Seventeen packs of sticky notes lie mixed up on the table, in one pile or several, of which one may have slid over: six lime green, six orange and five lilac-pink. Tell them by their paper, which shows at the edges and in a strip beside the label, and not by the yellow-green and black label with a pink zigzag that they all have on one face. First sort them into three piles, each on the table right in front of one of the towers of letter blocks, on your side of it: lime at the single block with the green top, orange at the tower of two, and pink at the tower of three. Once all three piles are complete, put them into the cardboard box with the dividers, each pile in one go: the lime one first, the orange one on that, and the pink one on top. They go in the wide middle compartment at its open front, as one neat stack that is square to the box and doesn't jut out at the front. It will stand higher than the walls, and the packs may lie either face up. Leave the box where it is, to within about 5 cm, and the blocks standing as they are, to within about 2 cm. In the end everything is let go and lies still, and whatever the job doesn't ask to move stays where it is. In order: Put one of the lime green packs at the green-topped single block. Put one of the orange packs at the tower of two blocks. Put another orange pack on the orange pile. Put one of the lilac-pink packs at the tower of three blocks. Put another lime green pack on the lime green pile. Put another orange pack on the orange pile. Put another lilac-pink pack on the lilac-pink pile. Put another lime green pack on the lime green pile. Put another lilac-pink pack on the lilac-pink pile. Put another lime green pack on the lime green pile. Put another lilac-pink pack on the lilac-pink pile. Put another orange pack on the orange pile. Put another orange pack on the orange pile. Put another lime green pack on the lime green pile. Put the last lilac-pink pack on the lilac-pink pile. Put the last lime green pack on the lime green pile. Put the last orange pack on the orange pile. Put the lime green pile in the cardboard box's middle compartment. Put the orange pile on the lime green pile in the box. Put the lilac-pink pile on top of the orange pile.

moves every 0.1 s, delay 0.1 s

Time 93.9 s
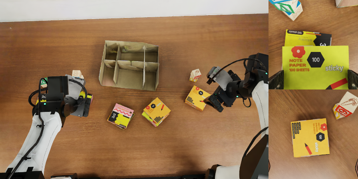C567 R575693330464589528565503576100 L445704323508591541598501479077

L431496514504497500490
L435497517505498501490
L438499518506499501490
L458504515506501501490
L473507515506502502490
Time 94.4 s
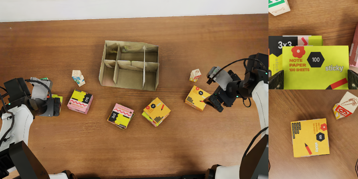C567 R575693330464589528565503576100 L417711324503592539600500492077

L488499514506504501490
L495496510504504500490
L497495507503503500490
L497495508503502500490
L497495508
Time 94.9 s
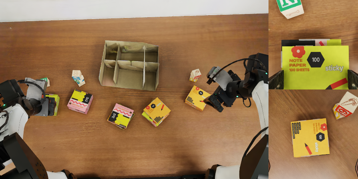C567 R575693330464589528565503576100 L413712325503591542600501491077

L497495507
L498496507
L498496506
L498496505
L499496503
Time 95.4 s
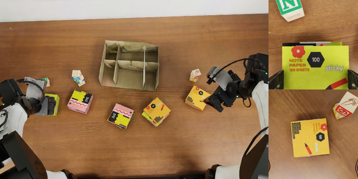C567 R575693330464589528565503576100 L413712326504590543599500490077

L499496503
L499496502
L498496502
L499497501
L499498501
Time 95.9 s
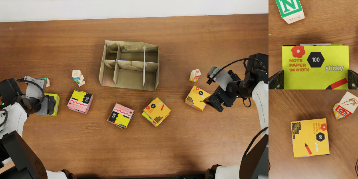C567 R575693330464589528565503576100 L413712327504590544599500489077

hold
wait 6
L500499500500500501514
L500499500500500501509
L497483504502500502519
L495466509505500504512
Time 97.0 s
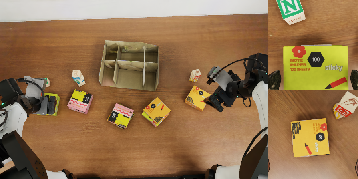C567 R575693330464589528565503576100 L412711327504590544599501489090

L513457502505501504507
L532458493504502503500
L557479480499504500500
L571501472495504498500
L578521466491504496500
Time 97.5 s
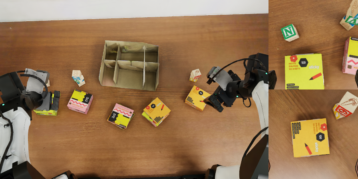C567 R575693330464589528565503576100 L427694327504585553598507481099

L576527467490504497500
L572525469491503498500
L569524470491502500500
L567523472492501501500
L566523473493500502500
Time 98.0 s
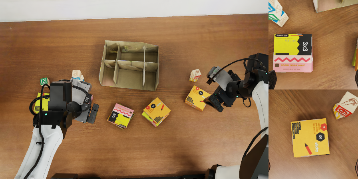C567 R575693330464589528565503576100 L462698318516588545593502464099

L561523474494500503500
L556525474495499503500
L536531479495497504500
L520532485495495504500
L501529489495493506500
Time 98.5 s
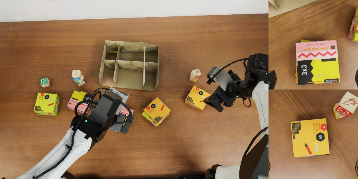C567 R575693330464589528565503576100 L488701312523587544589499455099

L493525489495494506500
L490520490496496506500
L490519490496497506500
L491518490496498506500
L491518490496498506500
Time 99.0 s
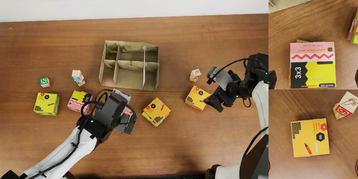C567 R575693330464589528565503576100 L488704311520588543591500458099

L492515492497498505500
L495509495498499503500
L497504498
L499502499
hold
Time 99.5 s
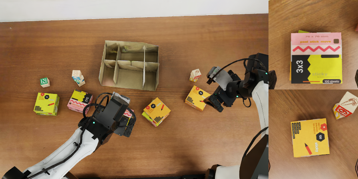C567 R575693330464589528565503576100 L487707309516590541591502460099

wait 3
L500510502498500501500
L500520504497500502500
L503523509
L505520511499500500500
L506509512502500498500
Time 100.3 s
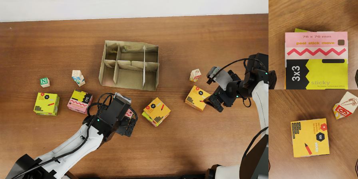C567 R575693330464589528565503576100 L488714311514591538591503460099

L504502510503500498500
L502498506
L500499504
L499499503
L499499503
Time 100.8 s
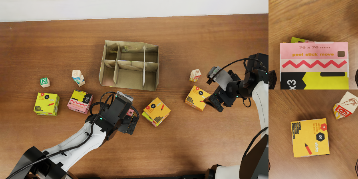C567 R575693330464589528565503576100 L489715313515590540591503460099

L499499503
L499499503
L499499503
hold
hold
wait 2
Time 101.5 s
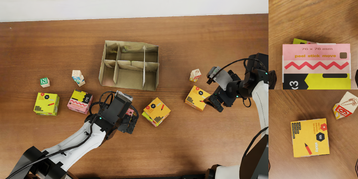C567 R575693330464589528565503576100 L489715314515590541592503460099

L501500500500500499469
L501500500500500499469
R488500493499501500500 L504483504502500497485
R475501486499502500500 L507466509505500496491
R455505475498506500500 L493457514506501496491
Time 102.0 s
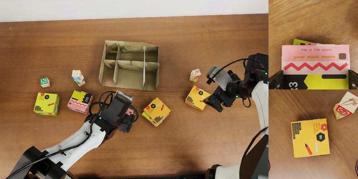C567 R572694329464589527565504575100 L488715313514591539592503460077

R442505469498510500500 L480450522507501496491
R434510469498514499500 L460464525504501498490
R434516472496517499500 L448480524501503500490
R436522476495517499500 L442489526501504500490
R439524480496517499500 L441489529503505499490
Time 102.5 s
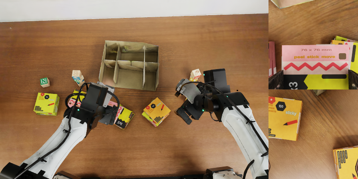C567 R544697320465589529567502575100 L470708319511591539594503466077

R456523486499514499500 L446494530504505498490
R473523491499512499500 L450501527503505499490
R494520494498511498500 L469507522504506499490
R502513496498508497500 L484507519505505499490
R505507498499505497500 L497500514505505498490
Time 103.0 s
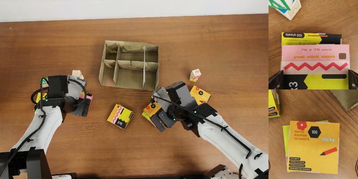C567 R527704316467589533573502568100 L446712327510592539595503469077

R503505498499503498500 L501498508503504498490
R502505498 L502497505502502499490
R502505498 L502497504
R502505498 L502497504
R502504498 L502497504
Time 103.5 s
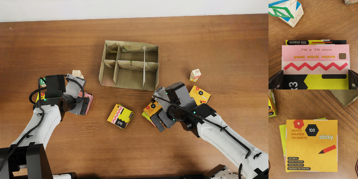C567 R528705316469589533576502565100 L446713329512590541594503466077

R501502498 L502497504
L502497503
L502497503
L502497503
L501497503
L501497503
L500497503
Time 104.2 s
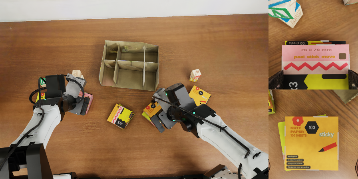C567 R528705315470590533576502565100 L446713329513590541594502466077

L500497503
L499498502
hold
hold
hold
R497510501499500499500 L500499500500500500514
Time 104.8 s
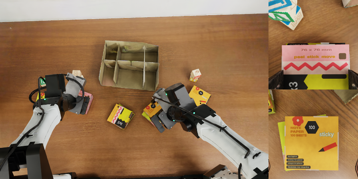C567 R528705315470590533576502565100 L446712329513590542594502466077

R495521502497500498500 L500500500500500500509
R493526505497500498500 L499483506503500501519
R492525507 L499467511506500501512
R493514508501500500500 L495451497506502501507
R495506507 L492441480506504501500
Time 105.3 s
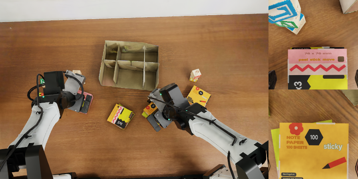C567 R525713318470590532575502566100 L446706330513590542594503466099

R498501504 L491455468502505500500
R499502502 L491473467499504499500
R499501503 L495491477498503499500
R499500503 L499497488
R499500503 L501498494
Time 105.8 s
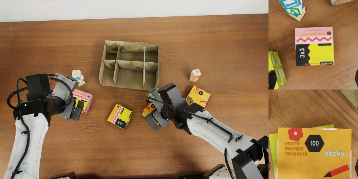C567 R524713318470590532575502566100 L443694321515590541593501463099

R499500503 L500499494
R499499503 L500499494
R499498503 L500500494
R498497503 L500501495
R498497503 L500503495
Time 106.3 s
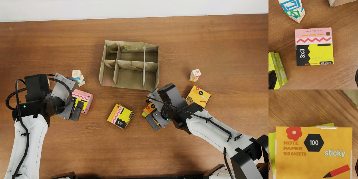C567 R525714318471590532575501566100 L443693320515589543592502462099

R498497503 L501504495
R498497503 L501504496
R498497503 L501504497
R499498502 L501503498
L500502499
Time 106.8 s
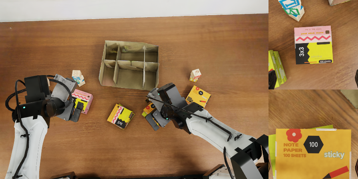C567 R524713319470590532575501566100 L443694319516590542592502462099

hold
hold
R500499501501500501468
R500498501501500501468
R498483504503500502486
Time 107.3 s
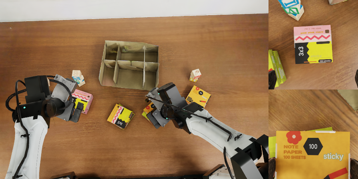C567 R524713319470589533575501566077 L443694319516590542592502462099

R495467508505500503492
R510460513506497503491
R526457517507493503491
R550475518504488501490
R561491518501482500490
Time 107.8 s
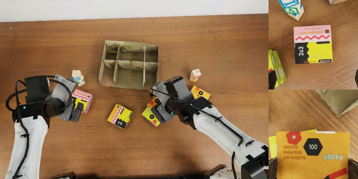C567 R533704324470589534575500566078 L443694319516590542592502462099

R566499520502478500490
R564501524504475500490
R559509519503477502490
R554515513502479503490
R535520504501484503490
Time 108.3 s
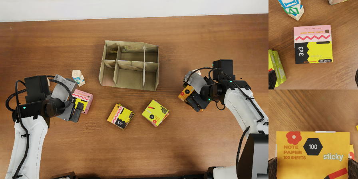C567 R561706333468591527566501575078 L443694319516590542592502462099

R518520500501487503490
R504511499502491503490
R498503499502494504490
R499500499502497504490
R499500498501498504490
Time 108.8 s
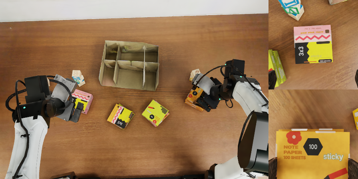C567 R568713333465591523558502582078 L443694319516590542592502462099

R499500498501499504490
R499500498500499503490
R498501497
R498501497
R499501497
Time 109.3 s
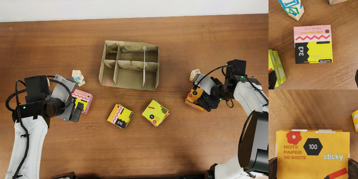C567 R568712334463590524557502582078 L443694319516590542592502462099

R500501497
R500502497
R500502497
R500502497
R500502497
R500502497
R500502498
R500502498
R500501498
R500501498
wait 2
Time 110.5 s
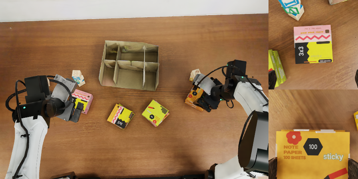C567 R568712333462590523557503582078 L443694319516590542592502462099

hold
R500500500500500500514
R500500500500500500509
R501486505503500500519
R501471510506500499513
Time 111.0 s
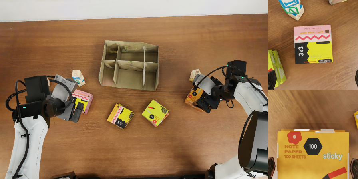C567 R568712333462590522557503582091 L443694319516590541592501462099

R484460504506500499507
R468450501508500499500
R447461492505500499500
R434480483501501500500
R429499477497502499500
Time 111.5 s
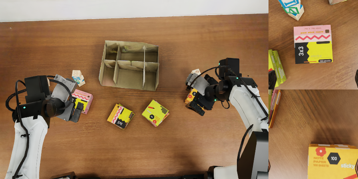C567 R555703329461589522553503585100 L443694319516590541592501462099

R429507477496504498500
R429504483499505498500
R428501486502505499500
R427499486502506499500
R427502485501506499500
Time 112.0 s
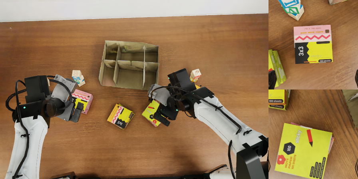C567 R519705318460590517546504589100 L443694319516590541592501462099

R429505488502505499500
R427500494505505501500
R443500499505505502500
R459503502505505503500
R478500507504506502500
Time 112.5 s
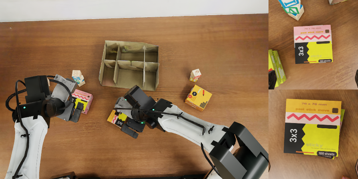C567 R496711310461591515544504590100 L443694319516590541592501462099

R487495509504504502500
R490491509504503502500
R489490509504502502500
R489489509504502502500
R489489509504501502500
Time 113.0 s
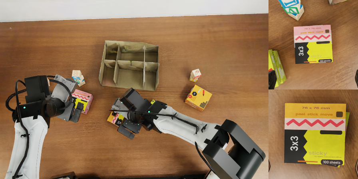C567 R494713311462591517547503588100 L443694319516590541592501462099

R491491506504501502500
R494495503
R497498501
R498498501
R499498501
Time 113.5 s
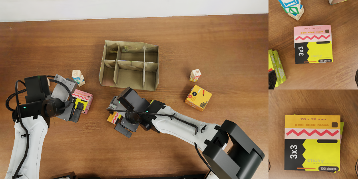C567 R492711312461590520548501588100 L443694319516590541592501462099

hold
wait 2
R495508502499500500500
R491516503499499499500
R489521503
R490522502
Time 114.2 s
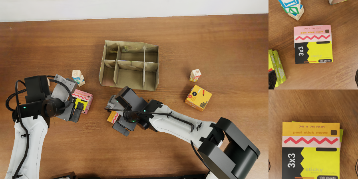C567 R489715313461590520547501588100 L443694319516590541592501462099

R492513503500500500500
R494506503
R498503501
R500503500
R501503500
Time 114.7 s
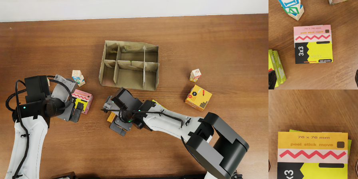C567 R486717315460589521547501588100 L443694319516590541592501462099

R501503499
R501503500
R501503499
R501502500
hold
hold
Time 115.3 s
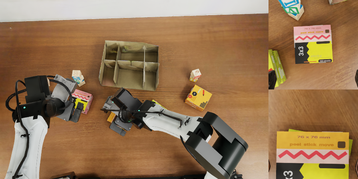C567 R486718314460590520547501588100 L443694319516590541592501462099

R501500500500500500468
R501501500500500500468
R497484503502500503486
R493466506504500505492
R496442510505501506492
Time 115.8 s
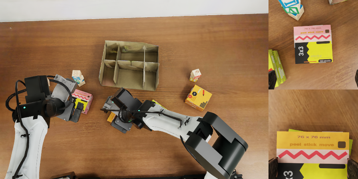C567 R486717314461590520547501588077 L443694319516590541592501462099

R499419513507501509492
R522419512508501509490
R545432509506500506490
R568463507502500502490
R575488503500499499490
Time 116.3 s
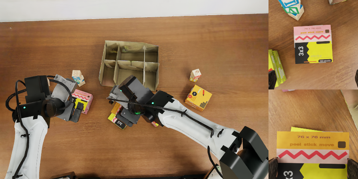C567 R495695318458587525550499586077 L443694319516590541592501462099

R577504501498497498490 L512501497
R574507503499496499490 L523503495499501500500
R571504508500495501490 L544507493498502501500
R569502509501494502490 L558506494499501502500
R568500511502493502490 L569506494501502502500
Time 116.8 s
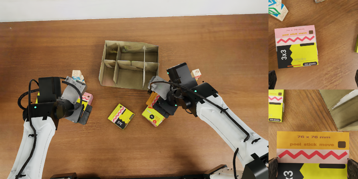C567 R531696326464590525557500582077 L457697317519591537589500455099

R566498513503493502490 L571505495501501501500
R564502514502493502490 L572505496502501501500
R562505518502493503490 L573508498501501501500
R551518513501494503490 L576506501502501501500
R540530506500495504490 L580500505504501500500
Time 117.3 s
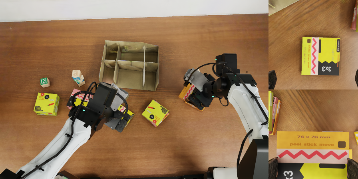C567 R559699332465591524560502580077 L487702312523592532582499443099

R520530502501495504490 L580497508506500499500
R508528500502496504490 L577500506506500498500
R499517494501496504490 L556505506505499499500
R496511490498497504490 L539508506505498499500
R497506490498498504490 L520501508505497499500
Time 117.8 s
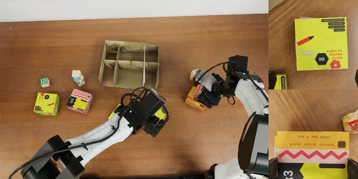C567 R568708336464590525557500582077 L517709310525592531577500436099

R497505491499499504490 L512494509505497499500
R497504491499499504490 L509489510505497498500
R497504491498499504490 L509488510505498498500
R497502492499499503490 L510488509505498498500
R498501495 L510488509505499498500
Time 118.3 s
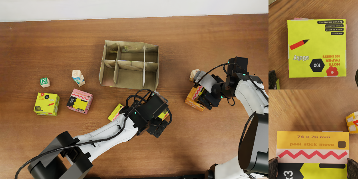C567 R568709335462589524556501583077 L518710311525592532578501438099

R498501496 L508491507504499499500
L503496504
L501499501
hold
hold
